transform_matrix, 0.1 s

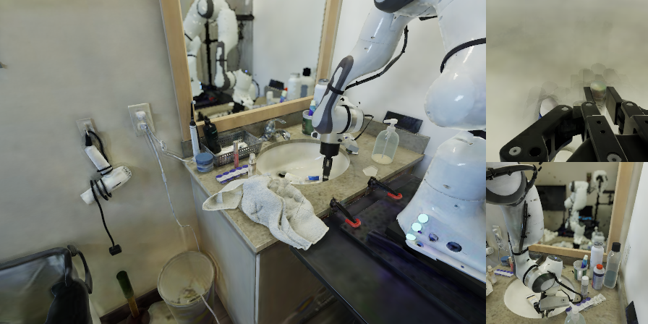R 407 -129 -88, -16 15 -98, -59 78 22, 19. Camera -99 616 512, 72 -46 -52, -55 -84 -1
matrix: -0.794 -0.586 -0.163 0.407 -0.607 0.781 0.149 -0.129 0.040 0.217 -0.975 -0.088; gripper: 0.019

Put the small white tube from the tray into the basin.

matrix: -0.798 -0.580 -0.167 0.408 -0.600 0.789 0.131 -0.131 0.055 0.205 -0.977 -0.091; gripper: 0.000
